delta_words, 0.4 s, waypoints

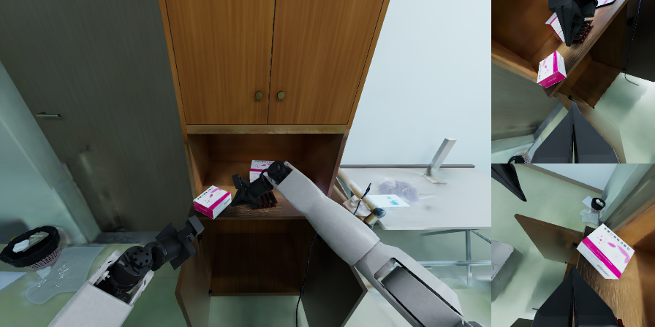R -43 490 522, -78 63 -7, -24 -19 95, 0. L -160 485 376, 34 53 77, 63 49 -61, 0. Base. Camera 582, 0 51 86, 100 0 0

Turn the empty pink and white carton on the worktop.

R right 0 L right 0 B520503500
